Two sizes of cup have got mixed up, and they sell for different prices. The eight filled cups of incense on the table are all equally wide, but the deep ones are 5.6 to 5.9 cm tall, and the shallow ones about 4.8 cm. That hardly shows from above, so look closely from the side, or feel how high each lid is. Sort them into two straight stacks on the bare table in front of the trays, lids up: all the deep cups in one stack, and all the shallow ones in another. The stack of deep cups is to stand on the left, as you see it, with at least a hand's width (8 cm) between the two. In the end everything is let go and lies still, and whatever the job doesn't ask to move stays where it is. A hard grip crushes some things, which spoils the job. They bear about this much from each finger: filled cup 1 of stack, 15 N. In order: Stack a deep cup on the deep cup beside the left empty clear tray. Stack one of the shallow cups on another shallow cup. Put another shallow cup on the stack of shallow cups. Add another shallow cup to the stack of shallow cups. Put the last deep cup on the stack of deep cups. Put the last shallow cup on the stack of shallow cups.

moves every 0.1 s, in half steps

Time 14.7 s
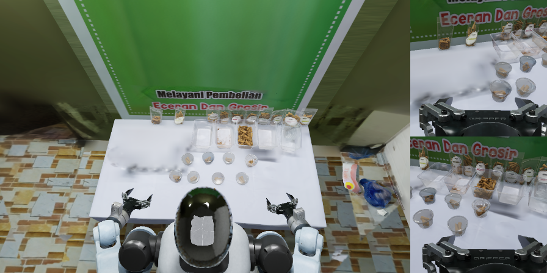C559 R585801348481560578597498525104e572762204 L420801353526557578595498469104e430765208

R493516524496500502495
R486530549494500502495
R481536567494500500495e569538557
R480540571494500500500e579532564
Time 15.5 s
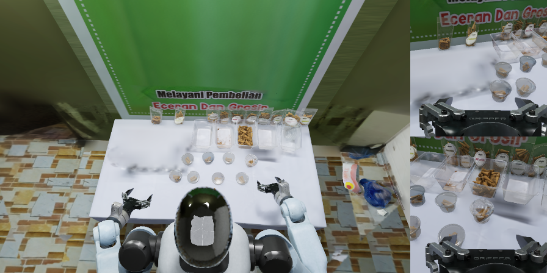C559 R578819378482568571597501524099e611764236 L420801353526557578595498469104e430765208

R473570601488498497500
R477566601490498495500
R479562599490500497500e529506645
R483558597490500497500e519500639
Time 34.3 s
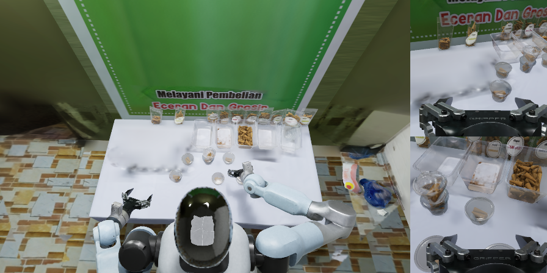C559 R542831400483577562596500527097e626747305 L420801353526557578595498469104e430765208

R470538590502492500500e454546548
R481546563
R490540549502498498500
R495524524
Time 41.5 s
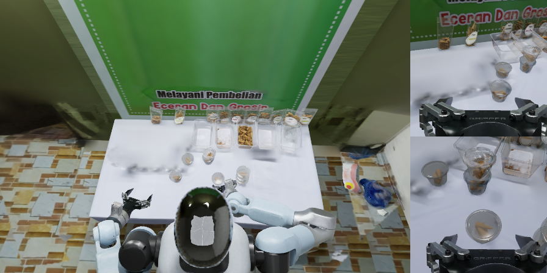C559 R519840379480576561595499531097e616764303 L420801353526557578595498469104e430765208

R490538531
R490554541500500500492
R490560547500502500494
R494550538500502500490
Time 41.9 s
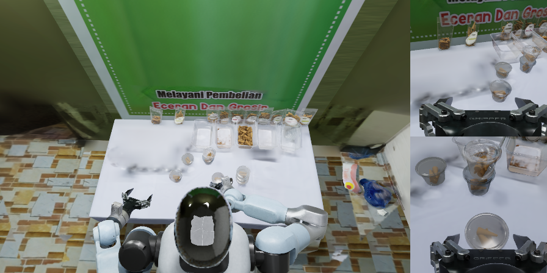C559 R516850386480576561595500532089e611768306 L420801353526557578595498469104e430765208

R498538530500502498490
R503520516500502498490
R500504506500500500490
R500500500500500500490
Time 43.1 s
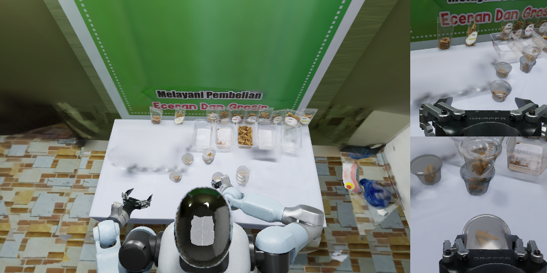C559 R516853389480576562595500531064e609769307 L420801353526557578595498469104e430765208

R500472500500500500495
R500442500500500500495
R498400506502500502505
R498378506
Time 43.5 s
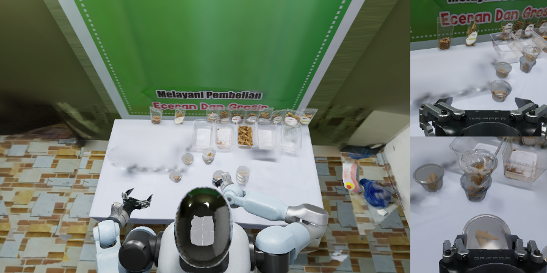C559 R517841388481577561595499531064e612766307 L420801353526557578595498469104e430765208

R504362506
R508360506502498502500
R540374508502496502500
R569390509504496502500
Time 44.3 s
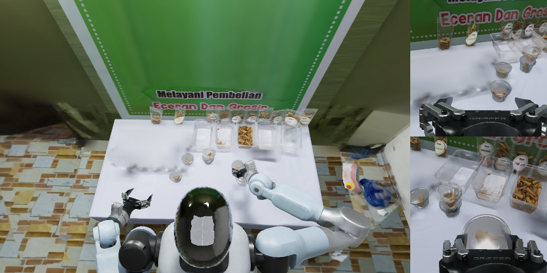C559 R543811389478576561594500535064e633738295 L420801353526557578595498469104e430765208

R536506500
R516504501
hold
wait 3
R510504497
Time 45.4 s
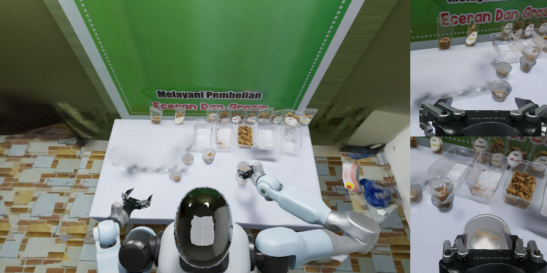C559 R550814389477576561594500535064e636733290 L420801353526557578595498469104e430765208

R504520500
R502514500500500500535
R502508500500500500535
R502502500500500500525e501492510
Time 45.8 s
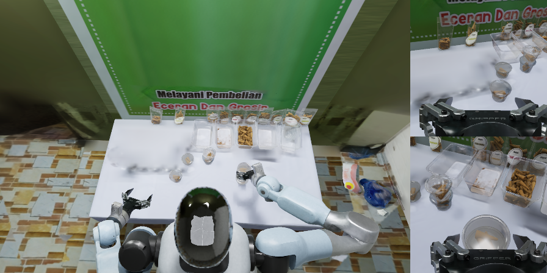C559 R550817389477576561594500535093e636734290 L420801353526557578595498469104e430765208

R500502500500500500508e501492510
hold
hold
hold
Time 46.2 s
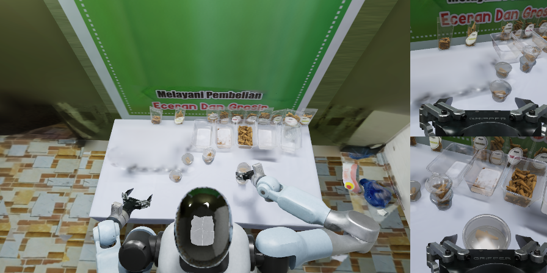C559 R550817389477576561594500535097e636733291 L420801353526557578595498469104e430765208

hold
hold
hold
R507478484 L515518515496502502495
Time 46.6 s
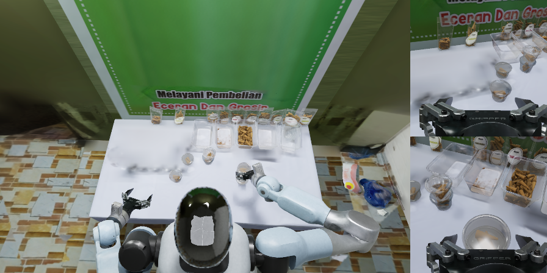C559 R551816388477576560594500535097e636731289 L420801354526557578595499469103e428766209

R512456465 L530538531494502506495
R535444446502506500500 L542546542494504504495e446516533
R553444431504510500500 L548550544492506500500e436518541
R578468424504516500500 L550558544488506503500
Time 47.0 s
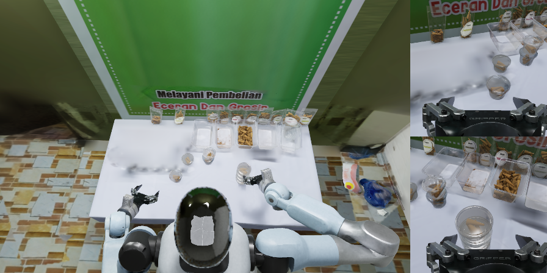C559 R561806378482575564596499528097e639717277 L428811362525562574595500468098e417768217

R590490423504520502500 L551558550490506503500
R594504423502522502500 L561572551486510505500
R588506425502520502500 L563580557484508505500e347474642
R571504440502516500500 L561580555486508507500
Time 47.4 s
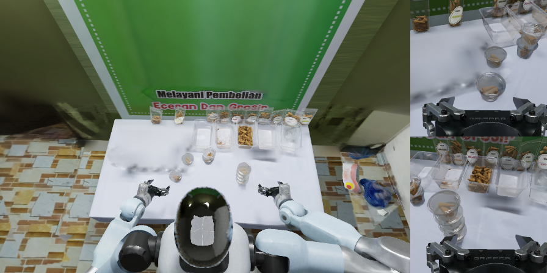C559 R581805364491572569599499513097e638696263 L439825374526569567593499464098e389764239

R556506451502514500500e483434483 L557574555488508507500
R525502475500506502500e492462498 L548560548488506505500e454506624
R505504488 L534546540492506504500e469500606
L519526523
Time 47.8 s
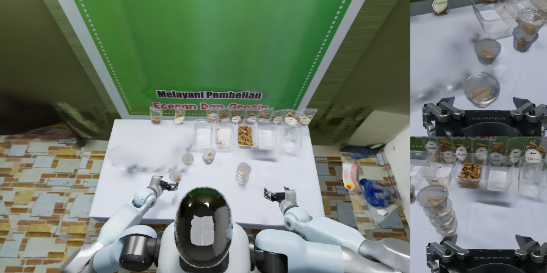C559 R586806359494572569600500509097e636689261 L449836382527574561592499461098e381766261

L504510508
hold
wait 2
L503518518500500502495
L508536534500500502495
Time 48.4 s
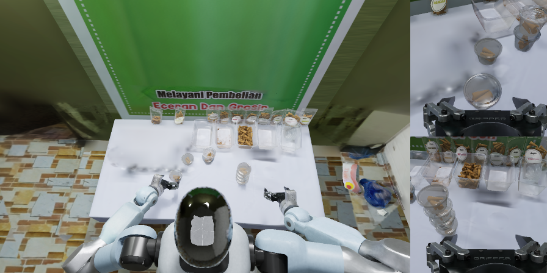C559 R586806359494572569600500509097e636689261 L449839385526575561592500460096e382768264

L514552543498498498492
L514558547498498498494e507516562
L512550539500500500490e497502562
L504538530500502504490
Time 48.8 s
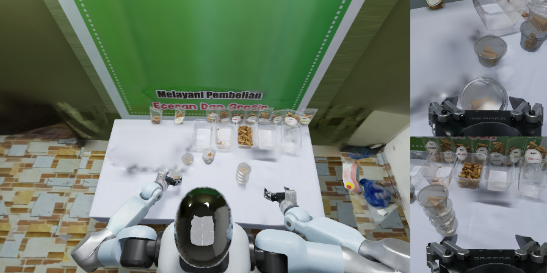C559 R586806359494572569600500509097e636689261 L452849394526575561592500461085e384772274

L505520514500500502490
L504506504500500500490
L502502500500500500490e494494506
L500500500500500500490e494494506
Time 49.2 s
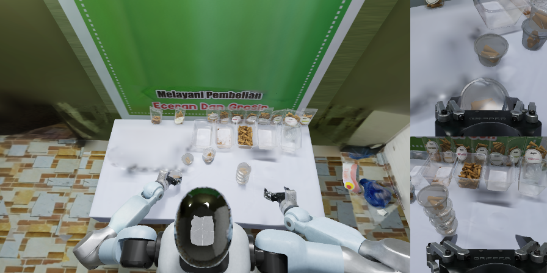C559 R586806359494572569600500509097e636689261 L453850395526575561592500461072e384772276

L498500502500500500490
L500500502500500500490
L500500500500500500490
L500500500500500500490
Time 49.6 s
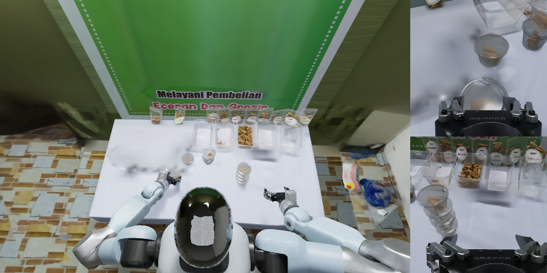C559 R586806359494572569600500509097e636689261 L453850395526575561592500461066e384772276

L500500500500500500490
L500500500500500500495
L500476500500500500495
L500450500500502500495
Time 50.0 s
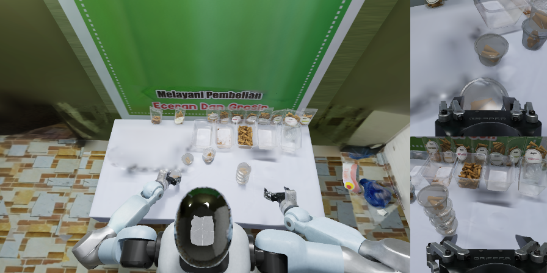C559 R586806359494572569600500509097e636689261 L452848394526575560592500461065e383771277

L513416513502504498505e473468523
L523402521e468460544
L546402542504508500500
L565416551502512500500
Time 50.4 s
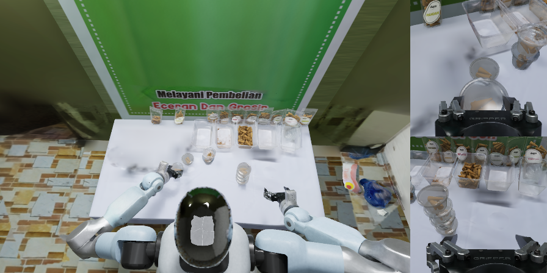C559 R586806359494572569600500509097e636689261 L459831399529575559591498458065e379764288

L575432564504512502500e496452624
L578442572504512504500
L576454568502510502500
L572456568502510500500
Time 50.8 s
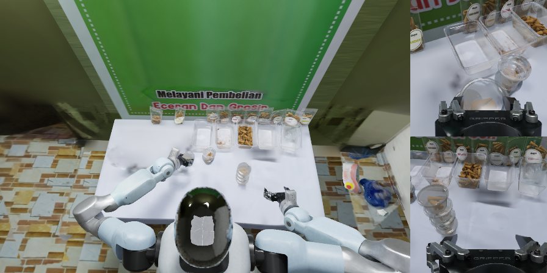C559 R586806359494572569600500509097e636689261 L475821412533575557587498451065e382757310

L555466553502508502500e524464583
L542470544502506502500
L521486525
L506494510
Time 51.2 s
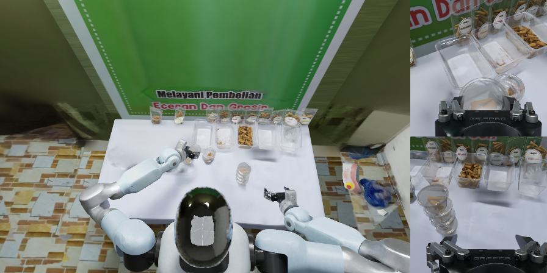C559 R586806359494572569600500509097e636689261 L482816419535575556585499448065e386753322

hold
hold
hold
L522500505
L545500512
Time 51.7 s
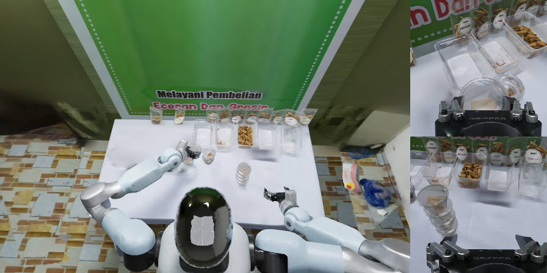C559 R586806359494572569600500509097e636689261 L485816420535575556586499448065e388753324

L567500517
L573500522e549498556
L569502521e547490554
L557500521
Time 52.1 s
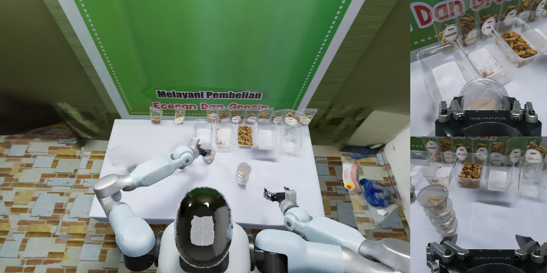C559 R586806359494572569600500509097e636689261 L498816423535575556585499448065e396753332

L533514514
L518522507e513484523
L504526504e501472520
L500518504
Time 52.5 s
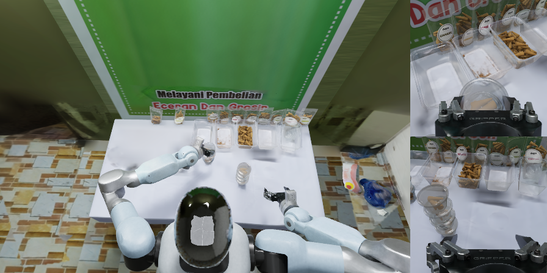C559 R586806359494572569600500509097e636689261 L502820425535575556585499448065e400751337

L500510502500500500533
L502506500500500500533e499472516
L502502500500500500524e499472516
L496498502502500502507
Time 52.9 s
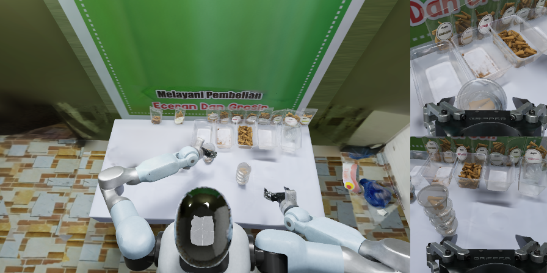C559 R586806359494572569600500509097e636689261 L503821425535575556585499448097e400748339

hold
hold
hold
hold
L491482486
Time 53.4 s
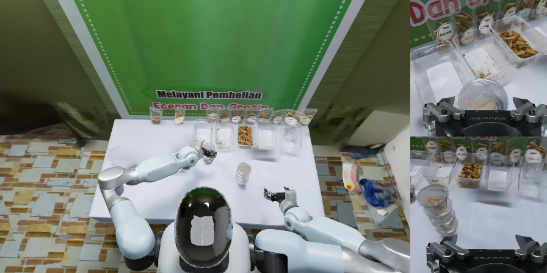C559 R586806359494572569600500509097e636689261 L502821424534575556586499448098e399747339

L483462473
L468458454
L455464440e438456469
L439512437e438464457
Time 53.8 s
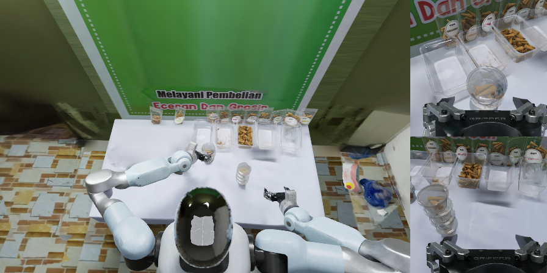C559 R586806359494572569600500509097e636689261 L493815415534574557586499449098e389742333

L431550441500500502500
L420578458
L417582478498498500500
L410574505
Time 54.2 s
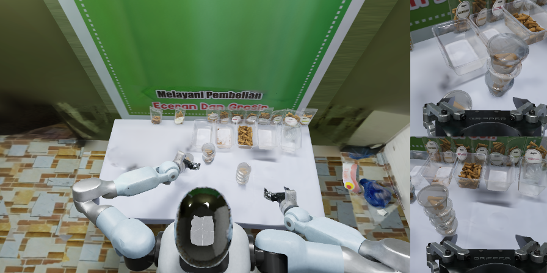C559 R586806359494572569600500509097e636689261 L480826409534574558586500449098e381741324

L415570512
L431554518498496500500
L443546515
L470526510
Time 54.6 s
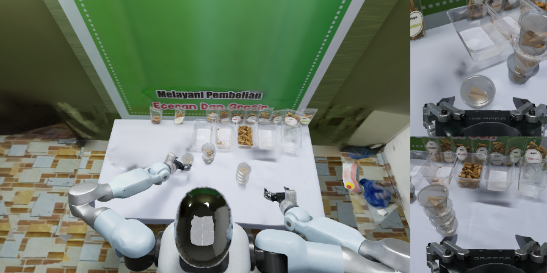C559 R586806359494572569600500509097e636689261 L465838412533575557587499451098e378740319

L486512503
hold
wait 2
L509522514500500500495
L514540531500500500495
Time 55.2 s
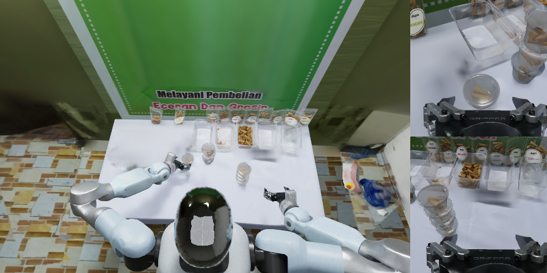C559 R586806359494572569600500509097e636689261 L466841414533575558587499451095e379742321

L518556541500500502492
L514562547500498502495
L514552537500498500490
L506540530500498502490
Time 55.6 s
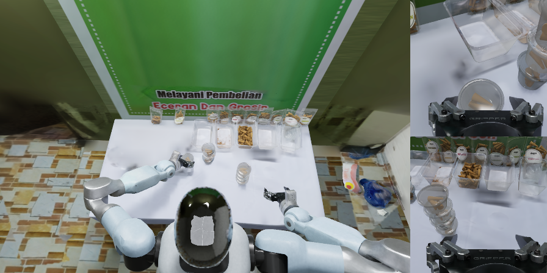C559 R586806359494572569600500509097e636689261 L470851422533575558587499451085e387748327

L499522516500500502490e514520503
L498508506500500500490e504512496
L496502502500498500490
L498498502500500500490
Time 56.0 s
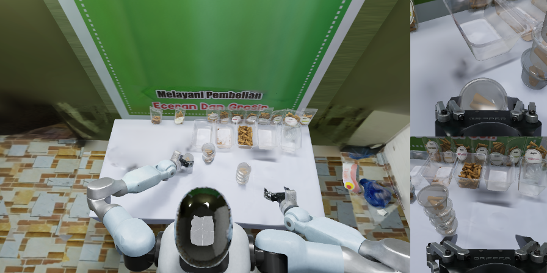C559 R586806359494572569600500509097e636689261 L470853423533575558587500451072e389750327

L498498502500500500490
L498498502500500500490
L498498502500500500490
L498498502500500500490
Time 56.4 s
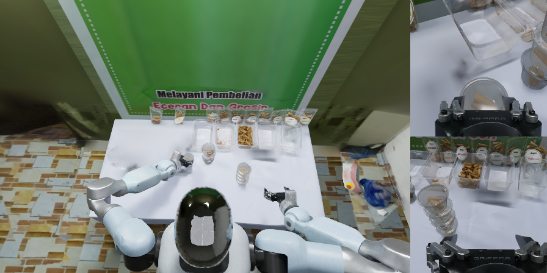C559 R586806359494572569600500509097e636689261 L470853423533575558587500451063e389750327

L500500502500500500490
L500500502500500500490
L500500502500500500495
L500500500500500500495
